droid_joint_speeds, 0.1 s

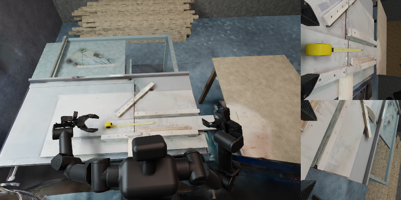R joints 9 -34 -49 -145 12 82 88, 372 -433 237, 74 32 -59, 41 -91 1, 108. L joints -26 51 -13 -58 30 -14 -102, 421 354 97, 3 -93 -37, -100 -4 0, 95. Camera -137 3 1248, 55 -4 -84, -6 -100 0

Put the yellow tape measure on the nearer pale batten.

[0.00, 0.00, 0.00, 0.00, 0.00, 0.00, 0.00, 0.00, 0.16, -0.08, -0.06, -0.21, -0.08, -0.01, 0.25, 0.27]
